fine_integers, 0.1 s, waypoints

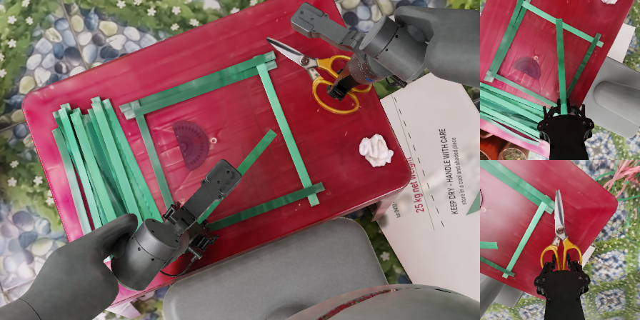R 418 -235 59, 18 11 -98, 57 -82 1, 28. L 274 91 69, 17 -30 -94, -88 -48 0, 14. Camera 164 55 1179, 16 -6 -98, -36 -93 0
41820,-23469,5935,-29300,-9153,-3129,2761,27417,9076,6919,25191,-15039,4469,1438

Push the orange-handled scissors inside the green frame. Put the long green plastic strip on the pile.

40517,-20304,6706,-29275,-8958,-3078,1244,28208,10304,7016,26056,-13759,4618,870
